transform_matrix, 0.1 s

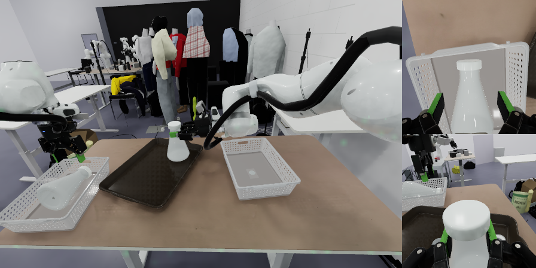R 659 115 139, 6 99 -11, 100 -6 -1, 49. L 498 479 114, 1 0 -100, -5 -100 0, 85. Camera -15 -41 496, 88 5 -48, 3 -100 -5
right matrix: 0.013 0.998 0.060 0.659 0.108 -0.061 0.992 0.115 0.994 -0.007 -0.109 0.139; gripper: 0.049
left matrix: 0.999 -0.050 0.007 0.498 -0.050 -0.999 -0.003 0.479 0.007 0.003 -1.000 0.114; gripper: 0.085

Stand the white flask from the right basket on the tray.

right matrix: 0.012 0.998 0.059 0.659 0.110 -0.060 0.992 0.115 0.994 -0.005 -0.110 0.133; gripper: 0.009
left matrix: 0.996 -0.043 -0.084 0.497 -0.043 -0.999 0.004 0.479 -0.084 0.000 -0.996 0.082; gripper: 0.069
